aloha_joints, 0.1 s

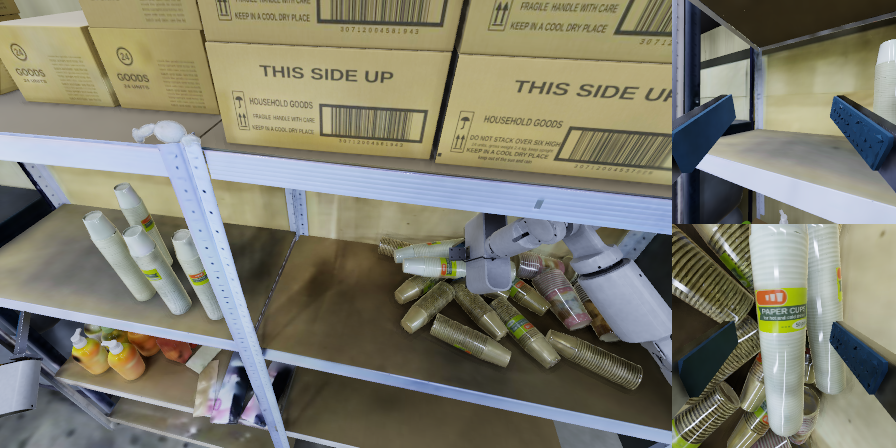R joints -43 69 60 -91 27 91 -56, 604 -287 118, 55 5 -83, 83 -8 54, 76. L joints -79 -84 67 -63 1 -59 -13, 431 700 112, 88 26 41, 28 -96 1, 77. Torso joints 409. Base. Head 0 39. Camera 59 -2 684, 78 2 -63, 2 -100 0
[-1.379, -1.460, 1.170, -1.102, 0.014, -1.032, -0.219, 0.82, -0.748, 1.210, 1.042, -1.592, 0.477, 1.597, -0.984, 0.81, 0.409, 0.000, 0.000, 0.000, 0.001, 0.680]

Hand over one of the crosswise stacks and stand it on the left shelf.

[-1.379, -1.460, 1.170, -1.102, 0.014, -1.032, -0.219, 0.81, -0.709, 1.204, 1.032, -1.543, 0.479, 1.635, -1.025, 0.81, 0.409, 0.000, 0.000, 0.000, 0.004, 0.680]
